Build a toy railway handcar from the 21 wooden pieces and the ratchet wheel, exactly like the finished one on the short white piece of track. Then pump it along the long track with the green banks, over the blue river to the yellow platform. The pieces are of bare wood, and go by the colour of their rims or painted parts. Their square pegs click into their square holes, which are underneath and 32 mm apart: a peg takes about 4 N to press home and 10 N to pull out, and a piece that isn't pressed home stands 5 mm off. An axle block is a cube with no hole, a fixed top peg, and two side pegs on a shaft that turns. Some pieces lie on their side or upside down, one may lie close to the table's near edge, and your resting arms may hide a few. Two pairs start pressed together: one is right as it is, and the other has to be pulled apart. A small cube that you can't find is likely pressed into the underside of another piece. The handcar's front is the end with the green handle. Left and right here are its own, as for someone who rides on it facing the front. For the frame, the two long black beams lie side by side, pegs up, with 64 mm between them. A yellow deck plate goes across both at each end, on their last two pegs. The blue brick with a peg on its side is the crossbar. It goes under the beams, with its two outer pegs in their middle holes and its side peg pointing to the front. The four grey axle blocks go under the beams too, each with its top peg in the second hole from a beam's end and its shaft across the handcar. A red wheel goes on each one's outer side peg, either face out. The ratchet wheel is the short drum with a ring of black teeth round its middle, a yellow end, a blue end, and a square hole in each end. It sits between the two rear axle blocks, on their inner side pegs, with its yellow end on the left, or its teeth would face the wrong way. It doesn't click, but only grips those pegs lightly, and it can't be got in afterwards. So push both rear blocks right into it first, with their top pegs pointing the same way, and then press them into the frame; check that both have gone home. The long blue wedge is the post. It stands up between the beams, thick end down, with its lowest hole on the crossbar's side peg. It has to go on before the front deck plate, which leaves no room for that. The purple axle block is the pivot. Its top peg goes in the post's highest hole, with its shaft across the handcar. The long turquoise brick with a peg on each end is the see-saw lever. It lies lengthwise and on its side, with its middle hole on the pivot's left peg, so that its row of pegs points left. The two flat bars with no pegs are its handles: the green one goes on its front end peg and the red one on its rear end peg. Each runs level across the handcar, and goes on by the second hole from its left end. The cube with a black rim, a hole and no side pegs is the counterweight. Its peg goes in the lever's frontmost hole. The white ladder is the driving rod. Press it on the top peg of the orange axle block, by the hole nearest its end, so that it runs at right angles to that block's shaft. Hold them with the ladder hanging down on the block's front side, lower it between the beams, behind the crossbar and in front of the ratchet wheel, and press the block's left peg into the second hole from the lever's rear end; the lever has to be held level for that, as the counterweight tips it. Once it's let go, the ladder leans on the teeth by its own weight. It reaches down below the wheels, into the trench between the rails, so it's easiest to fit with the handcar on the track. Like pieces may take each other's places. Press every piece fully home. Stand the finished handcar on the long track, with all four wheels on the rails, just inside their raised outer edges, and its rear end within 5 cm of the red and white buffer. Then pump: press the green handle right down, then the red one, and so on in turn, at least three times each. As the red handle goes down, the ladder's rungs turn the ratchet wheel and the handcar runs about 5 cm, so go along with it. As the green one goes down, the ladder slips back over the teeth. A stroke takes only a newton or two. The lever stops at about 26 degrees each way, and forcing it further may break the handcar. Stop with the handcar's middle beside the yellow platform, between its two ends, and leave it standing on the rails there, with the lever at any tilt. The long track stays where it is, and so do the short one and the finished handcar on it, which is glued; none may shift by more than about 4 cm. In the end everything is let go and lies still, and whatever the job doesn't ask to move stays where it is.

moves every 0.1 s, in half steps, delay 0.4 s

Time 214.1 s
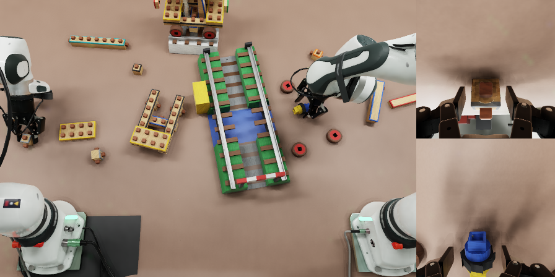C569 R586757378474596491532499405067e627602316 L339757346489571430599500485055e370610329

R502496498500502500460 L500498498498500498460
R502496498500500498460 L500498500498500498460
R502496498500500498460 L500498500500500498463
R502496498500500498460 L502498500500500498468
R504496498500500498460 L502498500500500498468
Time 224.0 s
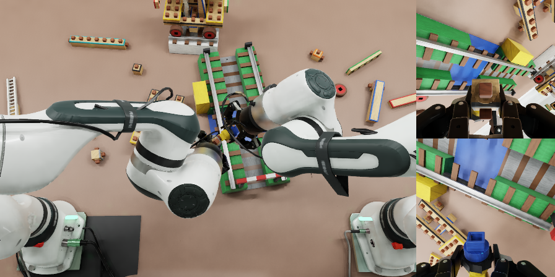C569 R515708335455589506547529417045e627592274 L505705328512580559436461566032e394593279

hold
R496498498
R496498498
R496498498
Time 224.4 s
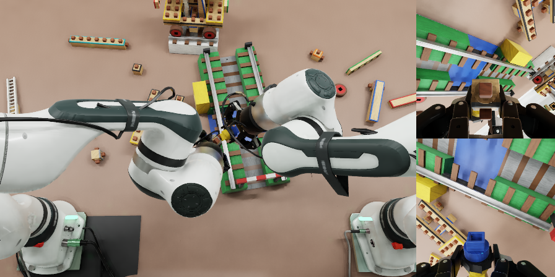C569 R515708335455589506547529417045e627592274 L505705329511580559436460565032e395593280

R496498498
R496498498 L500496498
R496498498 L498492496
R496498498 L502492492
R496498498 L504490490
R496498498 L506490488
R496498500 L508490488
L510490488
L512490488
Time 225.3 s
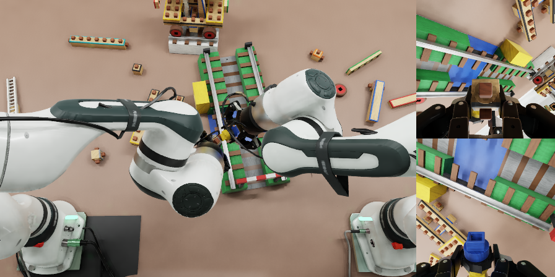C569 R515708335455589506547529417045e627592274 L505705329511580559436460565032e395593280

L514492486
L514492486
L514492486
L514492486
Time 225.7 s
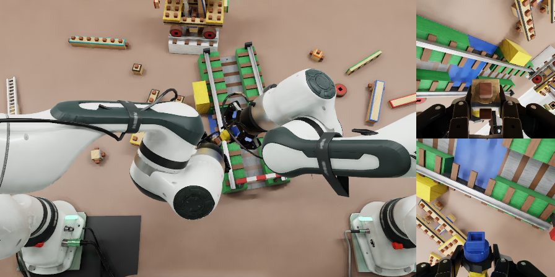C569 R515708335455589506547529417045e627592274 L506705328510579560436459565032e395593280

L514490488
L514490488
L514490488
L514490488
